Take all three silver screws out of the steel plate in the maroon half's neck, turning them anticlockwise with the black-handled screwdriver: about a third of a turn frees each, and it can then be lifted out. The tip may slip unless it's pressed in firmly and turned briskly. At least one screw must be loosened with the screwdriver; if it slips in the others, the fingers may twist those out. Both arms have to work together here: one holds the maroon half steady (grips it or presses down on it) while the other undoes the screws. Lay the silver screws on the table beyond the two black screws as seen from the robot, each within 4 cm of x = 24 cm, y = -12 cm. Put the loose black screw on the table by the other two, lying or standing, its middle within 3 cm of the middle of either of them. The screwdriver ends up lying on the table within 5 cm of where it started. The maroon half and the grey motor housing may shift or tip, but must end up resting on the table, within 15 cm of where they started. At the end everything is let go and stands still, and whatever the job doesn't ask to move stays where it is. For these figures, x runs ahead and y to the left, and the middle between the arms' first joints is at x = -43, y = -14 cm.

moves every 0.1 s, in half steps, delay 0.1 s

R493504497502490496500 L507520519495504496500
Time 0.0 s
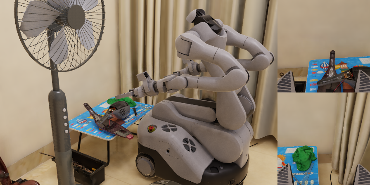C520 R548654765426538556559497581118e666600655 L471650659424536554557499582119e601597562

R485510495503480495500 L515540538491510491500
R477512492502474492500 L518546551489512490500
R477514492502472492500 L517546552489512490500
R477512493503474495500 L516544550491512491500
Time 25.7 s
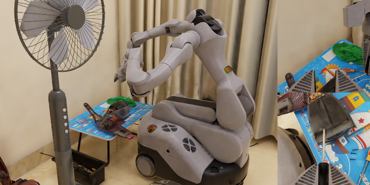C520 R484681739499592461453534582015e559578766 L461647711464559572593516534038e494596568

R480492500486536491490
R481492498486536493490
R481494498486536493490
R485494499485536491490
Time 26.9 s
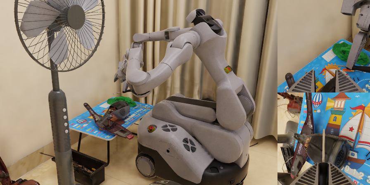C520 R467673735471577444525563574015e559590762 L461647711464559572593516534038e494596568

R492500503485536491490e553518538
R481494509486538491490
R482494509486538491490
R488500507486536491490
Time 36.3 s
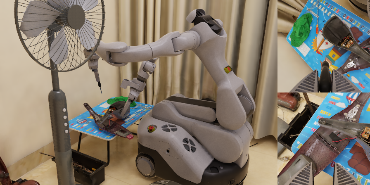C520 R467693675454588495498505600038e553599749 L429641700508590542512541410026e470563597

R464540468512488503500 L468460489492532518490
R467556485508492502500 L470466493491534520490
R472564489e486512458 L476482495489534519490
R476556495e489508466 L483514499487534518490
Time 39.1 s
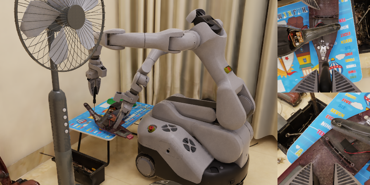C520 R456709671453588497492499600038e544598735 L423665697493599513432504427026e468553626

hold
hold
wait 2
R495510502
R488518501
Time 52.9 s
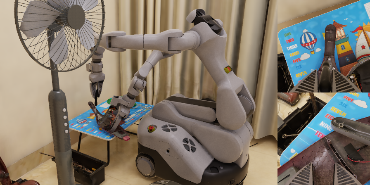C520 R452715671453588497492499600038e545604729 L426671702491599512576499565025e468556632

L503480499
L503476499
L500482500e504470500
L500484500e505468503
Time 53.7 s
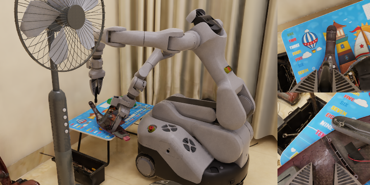C520 R452716671453588497492499600038e546605729 L426665702491599512576499565025e469550632

L502490501e505476503
R497500501 L500496500499544506490e505476503
L496488514499590513490
L509490509493622514490
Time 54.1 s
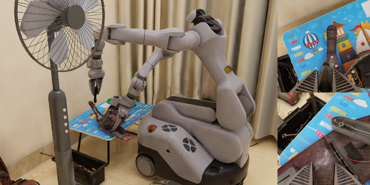C520 R452716671453588497492499600038e546605729 L425665701490599513582501557025e470547632

R500502500 L511492501488644516490e514444480
L513488500486666520490e515438472
L524482496481684522490e512442464
L540484486475698521490e510452456
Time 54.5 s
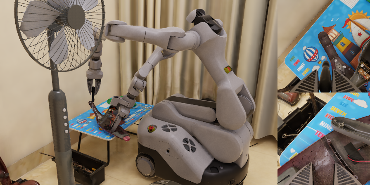C520 R452716671453588497492499600038e546605729 L420666704486597518599512513025e470543630

L554492470467704522490e505468456
Re506510501 L558500456464704525490e502482459
Re506512501 L552508445464696525490e500496471
R504504502 L542512443466688526490e497506488
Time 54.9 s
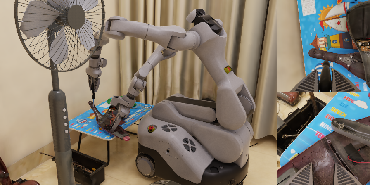C520 R452715671452588497492499600038e546606729 L421662708489597523572524435025e471539626

L530514441468682527490
L523516442469676528490
L523520442474636519490e497518525
L524518445474636517490e496522536
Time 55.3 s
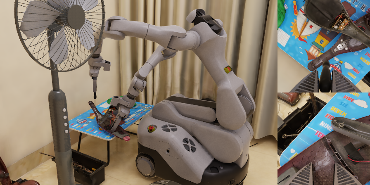C520 R452716671452588497492499600038e547606729 L422662707491597521499521402025e471540627

L521516459479636517490
L521514470482636516490
L523514473483592508490e504508533
L521514474487554500490e503506526
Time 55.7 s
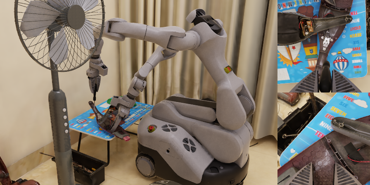C520 R452716671453588497492499600038e547606729 L423663704492598518428507431025e471542632

L516512479491522496490
L509504495496506498490
L504500502
L503500504
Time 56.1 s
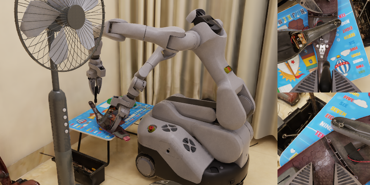C520 R452716671453588497492499600038e547606729 L424665701495599514422505438025e472543635

L503498504
L504498502
hold
hold
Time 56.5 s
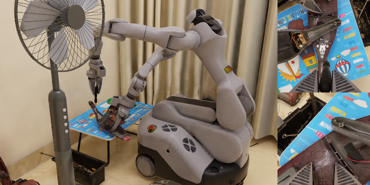C520 R452716671452588497492499600038e547606729 L425665702495599514421505439025e472543635

hold
hold
hold
R502502501
hold
R502504501
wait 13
L503502504502498501490
L506502507
L502502505
L502502505500500504490
L504502506
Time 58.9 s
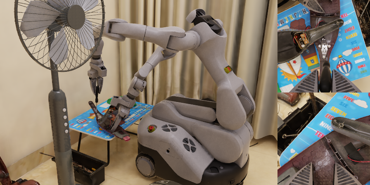C520 R452716671452588497492499600038e547607729 L426665703495599515422505438025e471543634

L503504504e505486503
Le506488505
L497496505
L500498504
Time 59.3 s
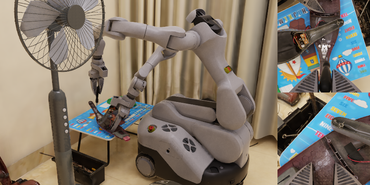C520 R452716671452588497492499600038e547607729 L427665703493599515422504438025e472541634

hold
hold
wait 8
L503504504
L506508507
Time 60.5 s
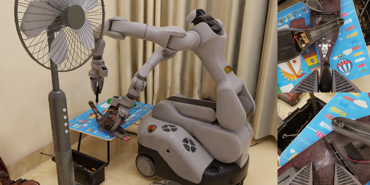C520 R452716671452588497492499600038e547607729 L427665704493599515422504438025e472541635

L506510505
L505508503
L504508502
L504510502
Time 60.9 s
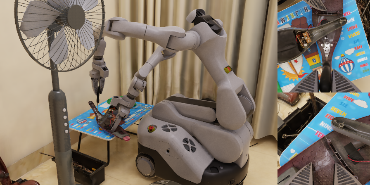C520 R452716671452588497492499600038e547607729 L428666705493599515422504438025e472542635

L502510501
L501510498
L499510497
L497506496e504494506
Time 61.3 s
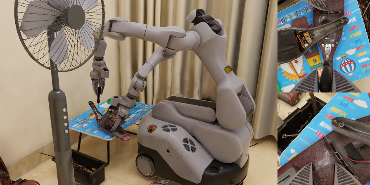C520 R452716671452588497492499600038e547607729 L428667706493599515422504438025e472542636

L497504496e504494506
L497496505
L498496504
L498498504
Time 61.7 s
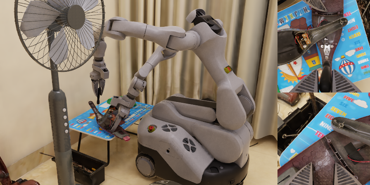C520 R452716671452588497492499600038e547607729 L428668705493599515422504438025e472542637

hold
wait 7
L501502498
hold
L500504500
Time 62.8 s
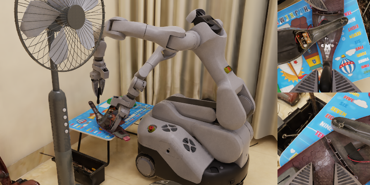C520 R452716671452588497492499600038e547607729 L428668705493599515422504438025e472542637

L498506499
L498506499
L499504502
L499506502
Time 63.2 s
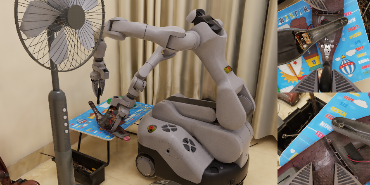C520 R452716671452588497492499600038e547607729 L428669705493599515422504438025e472542637

L499506502
R502504501 L499504502
R502504501
R502504501
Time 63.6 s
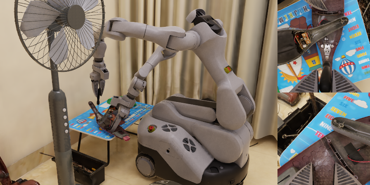C520 R452716671452588497492499600038e547607729 L428670705493599515422504438025e472543637

R502504501
R502504501
R502504501
R504504502
R504504500
R504504500
R504504502
R504504502
R504504500
R504504500
R504504502 L500502500
R504504502 L500504500
R504504500 L500506500
R504504500 L500506500502498501490
R504504502 L500504500503482499490
R504504500 L499502497504468495490
R504504500 L497500496505452494490
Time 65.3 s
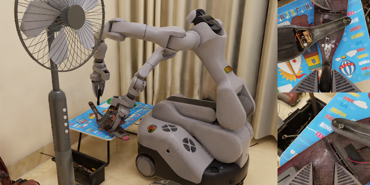C520 R451715671452588497492499600038e547607729 L428671706492598516427505432025e472543636

R504504500 L497500496506440492490
R504504500 L497500496506430492490
R506504501 L497500496506424492490
R506506501 L498500495507422490490
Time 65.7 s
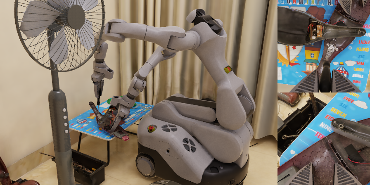C520 R451715671452588497492499600038e547607729 L428671706491598516463512408025e470544630

R506506501 L496500494509420491490e492512456
R504504500 L496500494509420491490e493516464
R504504500 L498502495507420490490
R504504500 L498502495507420490490
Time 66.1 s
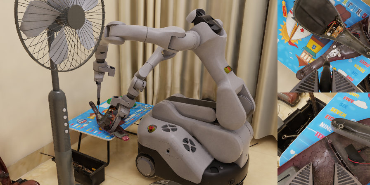C520 R451716671452588497492499600038e547607729 L428671705489598516518518403025e469545624

R506504501 L500502496507420490490
R506504501 L500502496507420490490
R504504500 L499502497506422492490
R504504500 L499502497506422492490e494534513
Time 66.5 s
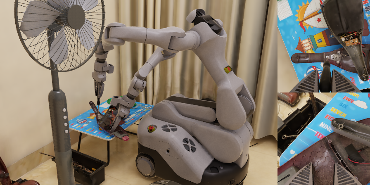C520 R451716671452588497492499600038e547607729 L428671705487598515569519430025e469547624

R504504500 L499504497506422492490e491542514
R505504498 L502512490507420490490
R505504498 L501514487505420489490
R505504498 L503512488505420489490
